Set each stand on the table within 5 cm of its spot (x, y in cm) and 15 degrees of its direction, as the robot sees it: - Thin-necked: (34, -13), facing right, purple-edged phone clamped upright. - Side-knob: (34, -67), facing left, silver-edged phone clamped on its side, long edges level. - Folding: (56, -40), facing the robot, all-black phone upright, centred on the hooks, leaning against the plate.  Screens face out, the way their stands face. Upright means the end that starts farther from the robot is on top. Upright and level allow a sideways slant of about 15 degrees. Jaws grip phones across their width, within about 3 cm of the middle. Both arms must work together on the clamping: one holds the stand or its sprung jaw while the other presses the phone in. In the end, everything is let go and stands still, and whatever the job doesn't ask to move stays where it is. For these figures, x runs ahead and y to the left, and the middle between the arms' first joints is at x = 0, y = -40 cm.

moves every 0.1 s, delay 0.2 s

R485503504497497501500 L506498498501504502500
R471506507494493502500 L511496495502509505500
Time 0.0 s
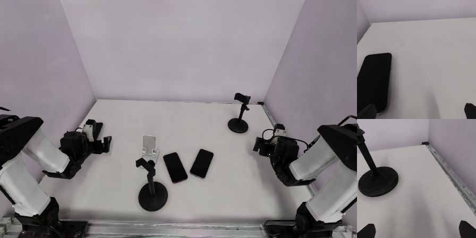C541 R607648385521531593597504476095 L411649390509535593599502490094

R458508511492490503500 L516495493502513507500
R466502512495493503500 L515493494503512506500
R466501512494494504500 L518488495504514506500
R464502510493494504500 L520487494505515506500
R457502511492493504500 L523487493506517507500
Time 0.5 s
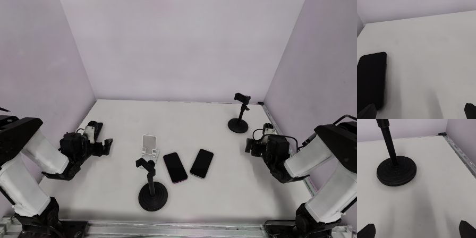C541 R595652386510540591599503487095 L414650388514536592598507482094

R466500509494495503500 L520489493505514506500
R467502507492496502500 L521489492505515506500
R466504505491496502500 L522487492506516507500
R458503506490495502500 L523486491507518507500
R467503505492496502500 L520489492506515506500
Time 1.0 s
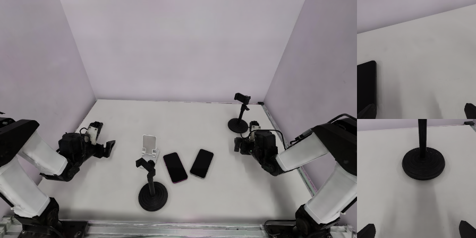C541 R581653389500548588600505497095 L418648386524535591594514470094

R468506502490497500500 L521490491506515506495
R467508500488497499500 L522489490506516506495
R457506500487495499500 L524487489507518507500
R465504500490496500500 L520488491507515506500
R468505497490497499500 L520489489507515506495
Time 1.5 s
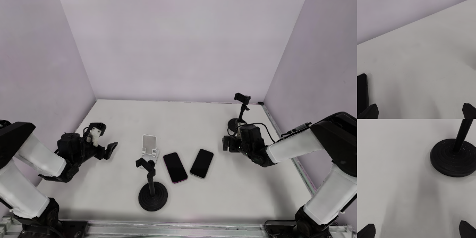C541 R566653390491557582600506507095 L424646383535533588587522457090

R468507494488497498500 L521491488507516506495
R458504494487495498500 L522488487508517506500
R465501497490497498500 L519488489507515505500
R467502493490497497500 L520488488507515505494
R467504490488497496500 L521489486508516505494
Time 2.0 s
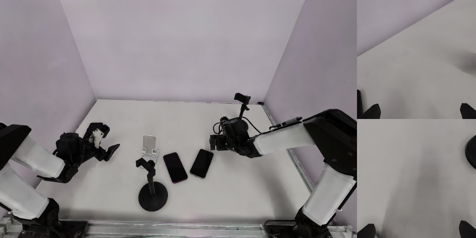C541 R549653389484566573599506516095 L429643380546530583577532445085

R460503489487496496500 L522490485508518506500
R467501491490497497500 L519491487507515505500
R469502488489497496500 L519489487508515505495
R469505484487497494500 L519488486509516505495
R461503483486495494500 L521489484509517505500
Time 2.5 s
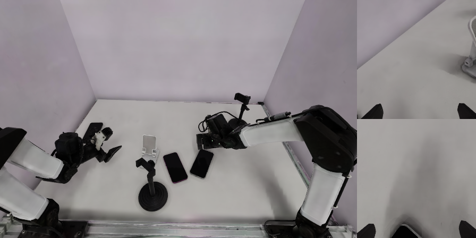C541 R536652387482573565597505522095 L434641378555528579568540438079

R467502485489496495500 L517491485508515504500
R471503481488497494500 L518491484508515504500
R472505479488497493500 L518490483509516504500
R464504477487496493500 L520488482510517505500
R472503480489497494500 L517490484508514504500
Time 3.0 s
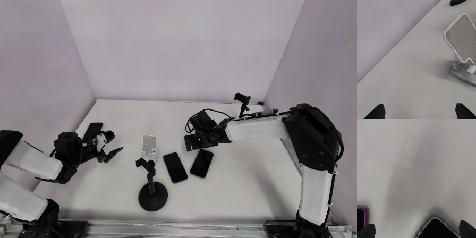C541 R523652382482582555596502528095 L438639374564525572556549433075

R473504478489498494500 L517491483509515504491
R474504478489499494500 L517491482509516504491
R468503478488499494500 L518491480510517504494
R462504474488498495500 L519489478512519504495
R463504472488499494500 L520487476513520504500
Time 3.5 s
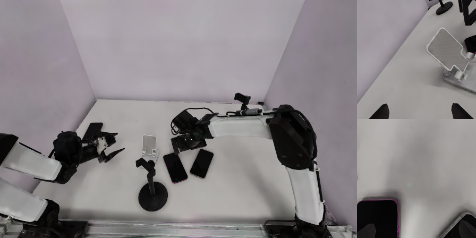C541 R509652377483588545594501534095 L443636370573522565544558431067

R470505475489500494500 L519489477512518504500
R485505481491501495500 L520487474514520504500
R499505486493502495500 L521486471515522504500
R508504491495503496500 L521486469517523504500
R506501496497502497500 L521486467518524504500
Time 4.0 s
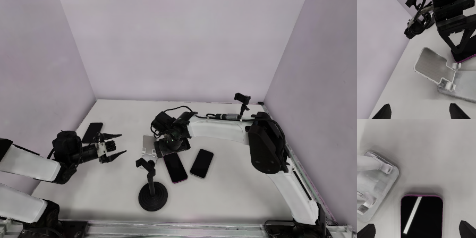C541 R494653370484592535592502538095 L448632365583517554528570434063

R503500498498502498500 L520485466519525503500
R502499499 L518485466519525503500
L517484466520524502500
R502501500 L517483466520524501500
R502502500 L516483466521524500500
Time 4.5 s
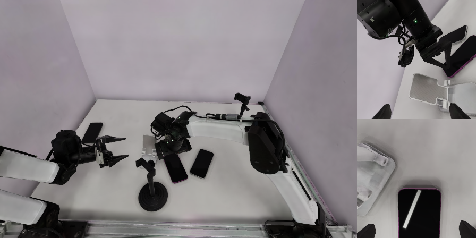C541 R495653368486594532593501537095 L455627354594511533508585447063

L514482466521524500500
L510485475516518499500
L509484477516517499500
L508486479514516499500
L508486480514516498500
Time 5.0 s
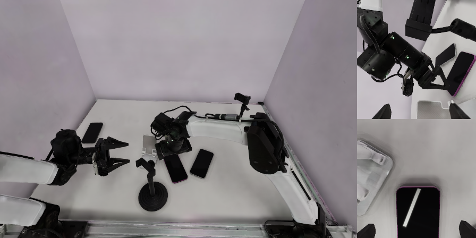C541 R496654368488594532593500536095 L458624345599507515499593464063

L506488484510513498500
L505489486509511499500
L504489487508510499500
L505489487509510498500
L504490487508510498500
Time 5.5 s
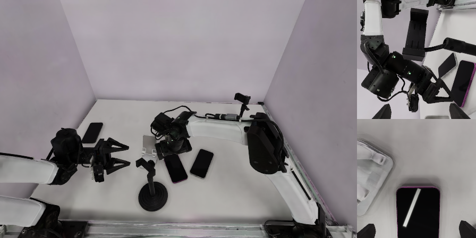C541 R496654368488594532593500536095 L460621340600505504496597476063

L504491487507510498500
L504491488507510499500
L503492490506508499500
L503493493504506499500
L502495495502505499500
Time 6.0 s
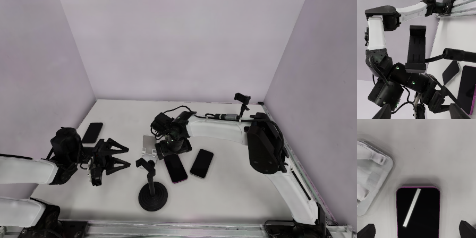C541 R496654368488594532593500536095 L461619337600504496496599485063

L502496496501504500500
L502496496501504500500
L502496497500503500500
L501496497
L500497498
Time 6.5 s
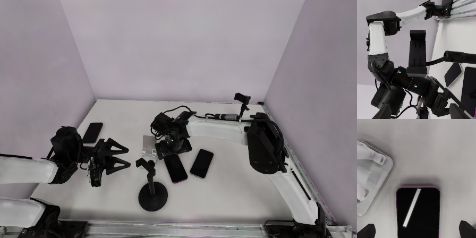C541 R496654368488594532593500536095 L462618336600504494496599488063

L500498499
hold
hold
hold
hold
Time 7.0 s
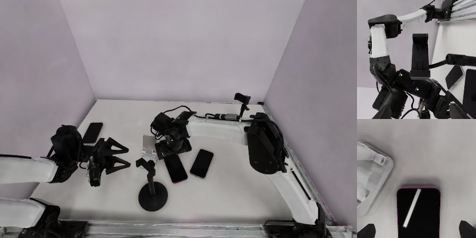C541 R495654368487594532593500536095 L462617335600503492496599488063

R500510501501500500500 L510501496500505499500
R501518501 L518501492500509499500
R502521501501501499500 L519501493501509498500
R505526499 L517499495502508498500
R505526499 L514497497503506498500
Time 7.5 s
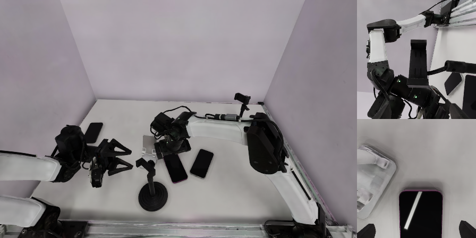C541 R494654369486593533593501536095 L465618333599503485495599487063

R505525499 L514497497503506498500
R506523498 L511498498502505498500
R506521498 L509500498501504499500
R506519497 L508500498501504499500
R506519497 L508498497501504499500
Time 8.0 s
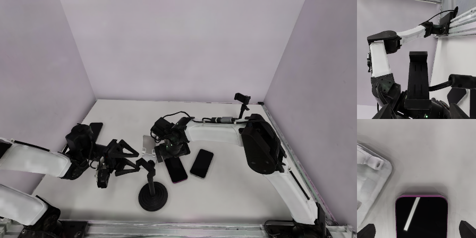C541 R494660369486593534593501536095 L471618332597502476495599488063

R507520497 L509500498501504499500
R507521497499501497500 L508501498500504500500
R508519496499501497500 L506501499
R507516496499501497500 L503501500
R508513496499501497500 L501503501
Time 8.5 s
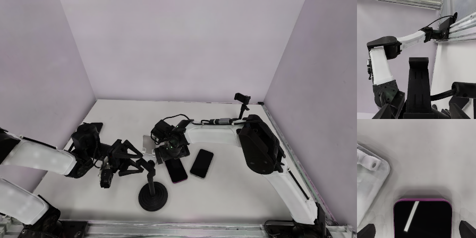C541 R494663369486593534593501536095 L474618330596502471495599489063

R507511497 L500504501
R507511496499501497500 L501504501
R508511496499501497500 L501503501
R507510496499501497500 L501503501
R505506497
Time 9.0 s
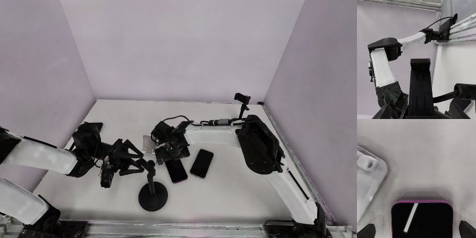C541 R494664369486593534593501536095 L474618330595502470495599489063

R501502499
hold
hold
hold
R500500499499500500460 L500499501501500499460
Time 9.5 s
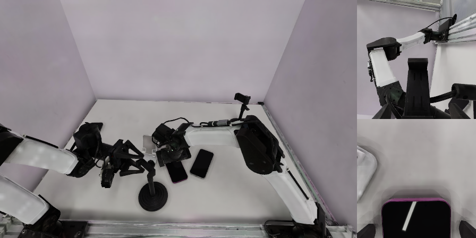C541 R496666369488593534594499535095 L474618330595502470494599488063

R500500499499499500460 L500499501501500499460
R499500499500499500460 L500499500501500499460
R500500499500499500460 L499501500500500500474
R500500499500499500460 L499501499500500500475
R500500499500499500460 L499501499500500500475
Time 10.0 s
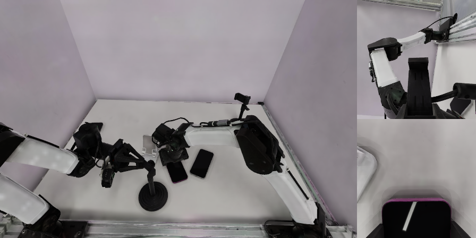C541 R496666369488593534594499535071 L474618331595502470495599490026

R499485500500499501490
R498470500501499502490
R498456500501499503490
R499441503503499506490
R497428506504499510490
R496418510506499513490
R495427510506499513490
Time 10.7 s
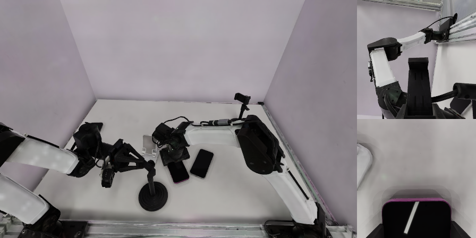C541 R498664368491594532594497535071 L474618331595502470495599490026

R501430514507497516490 L499481498501500499490
R511435519507496519490 L498461497503500498490
R523434524509494523490 L500447498505497497490
R527429530513494527490 L503437501508495496490
R522427530517492529490 L512447512507489496490
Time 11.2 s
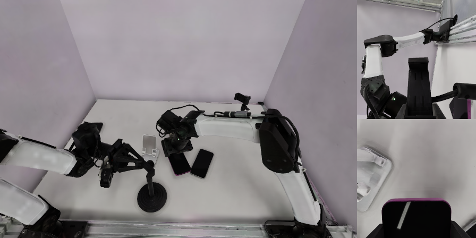C541 R500649369481592535593506536071 L474615329595502470494599489026

R516427527520491529490 L518464520503484498490
R504437521518491525490 L518479521501484499490
R505439519520490523490 L521482527501480498490
R508438520522490523490 L523477531504476496490
R508445516519492520490 L520473529507479495490
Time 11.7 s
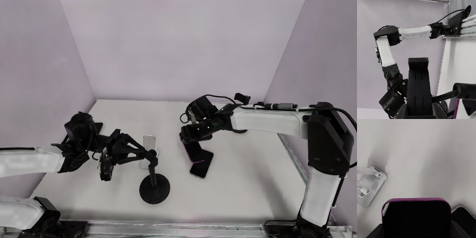C541 R514635376461581543589522540071 L477605331598503478495599490026

R512438518523493521490 L521470533507477494490
R512432518526492522490 L522469537507474493490
R508441514523492519490 L518468531508479493490
R512440515525493518490 L518465532508477492490
R512438516528493518490 L518460535508475491490
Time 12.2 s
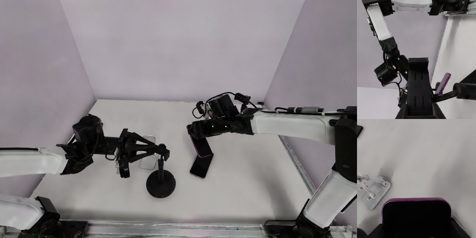C541 R522628379447568551583529547071 L484607338600507500494599487026

R519440513530492517490 L520457537509471489490
R524437513533493517490 L520454538509469488490
R523432513535493516490 L516453539508468487490
R522431511537493515490 L513448541509467486490
R522431508538494513490 L511444541509466484490
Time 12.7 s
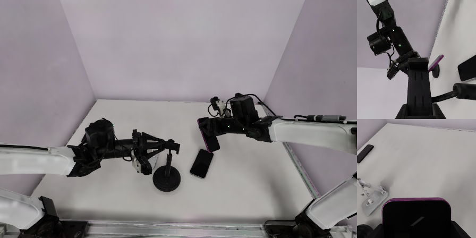C541 R534622383439549562578528556071 L492612346595513528491598485026

R523431506539495512490 L509441539509466483490
R514438504533495510490 L507440537509466482490
R505442503527495508490 L504439535509466480490
R498448502521495507490 L503441533509466480490
R497455500517495506490 L502444532508466480490
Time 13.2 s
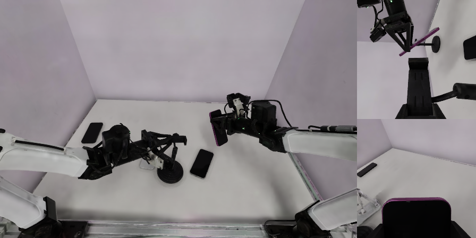C541 R542615385435530570576520562071 L497614354582517555490598484026

R498459499515496505490 L502446530509466479490
R499461500514497505490 L500450528508465480490
R500463500513497505490 L497450522508472480490
R500471501511498504490 L494453520508474481490
R500481502507499503490 L492457518507476482490
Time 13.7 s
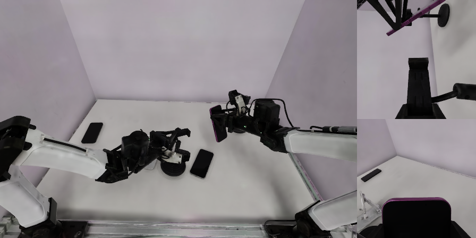C541 R541609385432522570573517566071 L500615362560515579494599486026

R499491502503500501490 L494459517507476482490
R499496502 L496459513507481483490
R499499502 L495461510506483484490
R500499502 L495463509506483485490
L496466510506482485490
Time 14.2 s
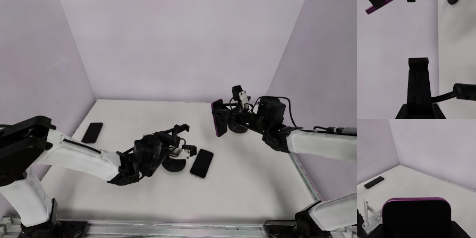C541 R541603385430514570572514568071 L500616365543511590498599488025

L497469509506482486490
R500503501 L496469507505485486490
R500504500 L495468506505488486490
R500504500 L495468505505491487490
R500504500 L497468505505493487490
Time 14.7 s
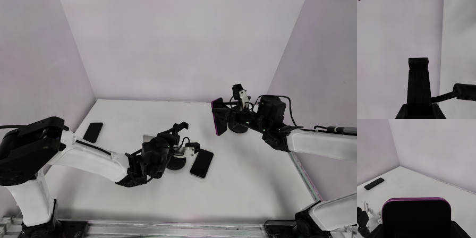C541 R541602385430513570572513568071 L500616367530508595501600491025

R500503500 L498468504505494487490
L499467504504494488490
L499468503504495488490
L500472501504497489490
L500481499503499491490
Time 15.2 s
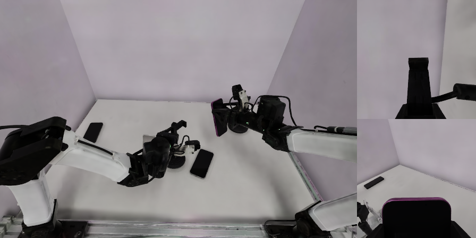C541 R541603385430514570572514568071 L499614368525506597504600492025

L500489498502501495490
L501493498501502497490
L501495499
L501497499
L501497499
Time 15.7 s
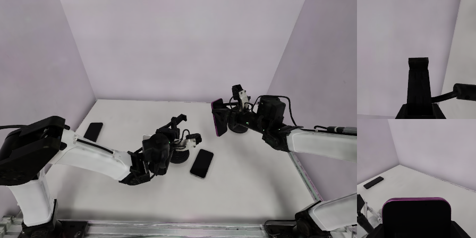C541 R541603385431514571572514568071 L499609369523501597512599496025

L500497499
L500497499
L500498499
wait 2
L500503500
L499503500
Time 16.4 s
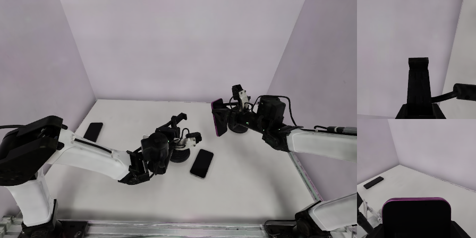C541 R541603385431514571572514568071 L499607368524501597513599496025

L499503500
L499503500
L499503500
L499503500
L499502500
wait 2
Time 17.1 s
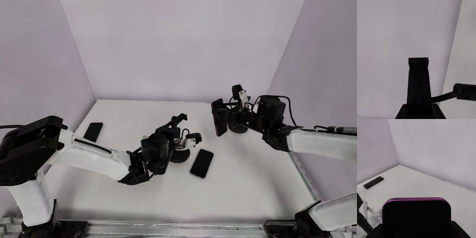C541 R541603385431514571572514568071 L499608368524501597512599496025

hold
L500509500
L501515500501499500490
L501516500
L502518501
L503521501
L504524501
L503523501501500503490
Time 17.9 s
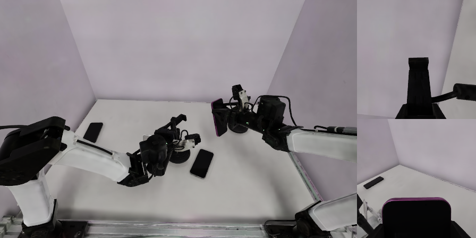C541 R541603385431514571572514568071 L499609368524500597515599497025

L503522501501500503490
L503521501
L503521501
L503520501
L502518501
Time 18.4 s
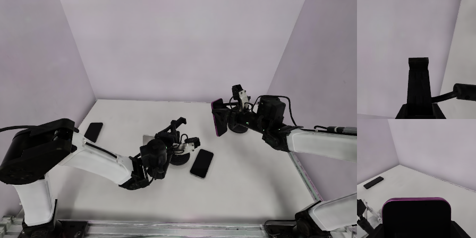C541 R541603385431514571572514568071 L499613368524499597514599498025

L502516501
L503514501
L503514501499499503490
L503515501499500503490
L502513501499499503490
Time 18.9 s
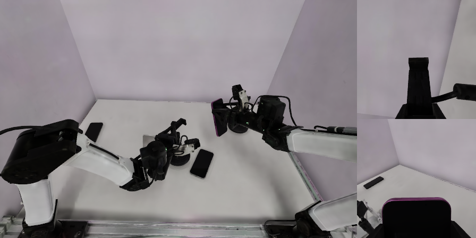C541 R541603385431514571572514568071 L499614368524498597515599498025

L502508500
hold
hold
hold
L501500500500500501535
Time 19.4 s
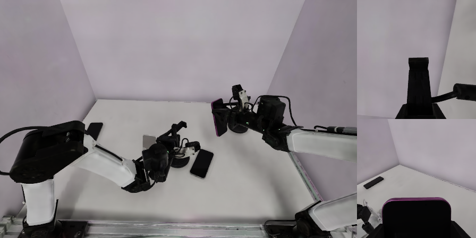C541 R541603385431514571572514568071 L499618368524500597513599497025

L501500500500500501535
L500500500500500501532
L500506500499500504500
L499510500498500506500
L499511500498500506500
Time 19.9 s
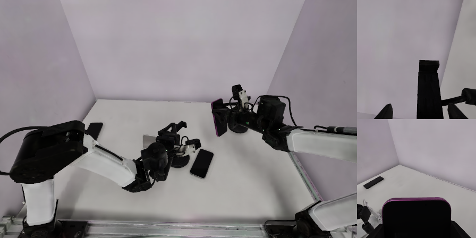C541 R541603385431514571572514568071 L500615368524496597518598499059

L499510500498500506500
L496509485498500505500
L492508471498500503500
L487507466497500499500
L482503470496499494500
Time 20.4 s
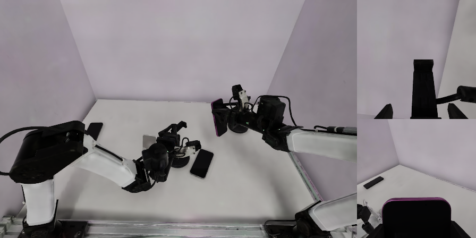C541 R541603385431514571572514568071 L500617367525499597514599498059

L477500486493497486500
L476503497490496481500
L476509504487497478505
L477513507486497476505
L478516509484497476510
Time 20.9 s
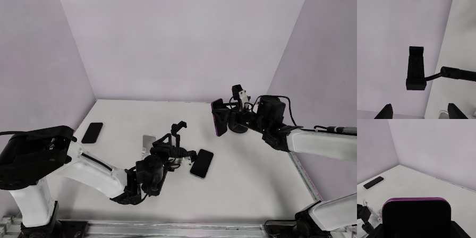C541 R541603385431514571572514568071 L495619357526503597523597490061

L479518512484497475507
L479518513483497475511
L480520511483497475507
L481520509482496475512
L481520509482496474508
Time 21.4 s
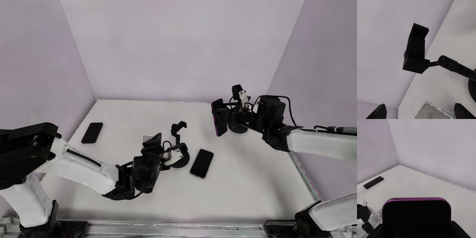C541 R541603385431514571572514568071 L489623360523512597546586478074

L480520508482495475511
L479521508482494475506
L480520507482493476507
L480519507482492476500
L479519506482491476500
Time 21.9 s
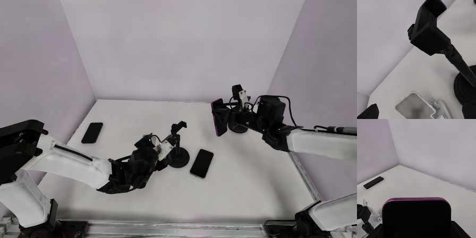C541 R541603385431514571572514568071 L484627362523523595569565468090

L478519505482490476500
L478519505483489476500
L478519504483489477500
L482517503487491483500
L483516502487492485500
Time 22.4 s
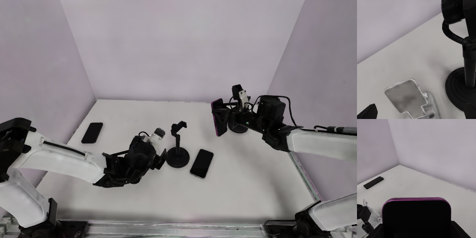C541 R541603385431514571572514568071 L478631364521534592586537467092

L484514502488492486500
L484513502489492486500
L486509503491493489500
L487509502492493489500
L487510502492493489500
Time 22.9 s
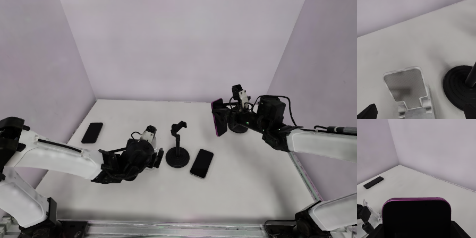C541 R541603385431514571572514568071 L475635365519542589594518471092

L486509503491492488500
L486508503491492489500
L488507503493494492500
L491505502496496494500
L494503502497497496500
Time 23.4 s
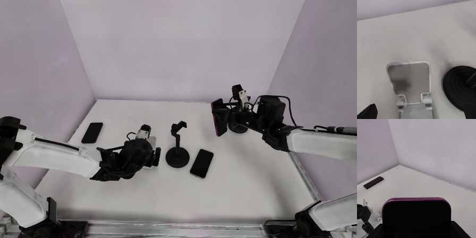C541 R541603385431514571572514568071 L472638366517548586597505478092

L494502502498497497500
L494501502498498498500
L494501502499498498500
L495500502
L496500501
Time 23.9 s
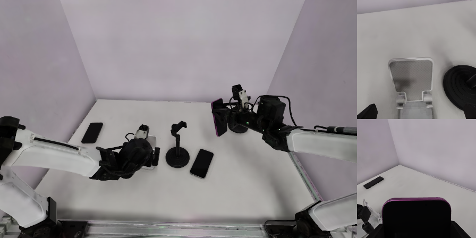C541 R541603385431514571572514568071 L471638366517549586598503479092

L497502500
L498503499
L499502500
hold
hold
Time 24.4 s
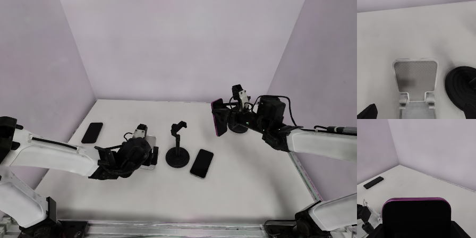C541 R541603385431514571572514568071 L470638366517549585598501480092

hold
L502505511
L503509519500499500500
L504510520
L508512520
L512505518
L514501519501502499500
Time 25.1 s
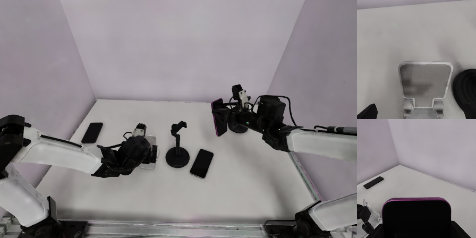C541 R541603385431514571572514568071 L468643370514551585599502483092

L513499517
L513499514
L512500512
L511501512
L510501513
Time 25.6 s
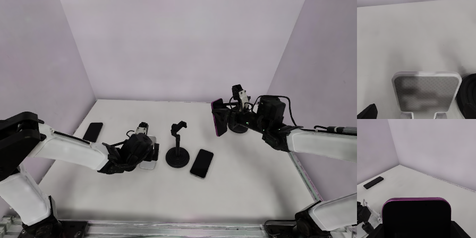C541 R541603385431514571572514568071 L469644374514551585599501483092

L511501514
L510499512
L510498509
L510496507
L510496506
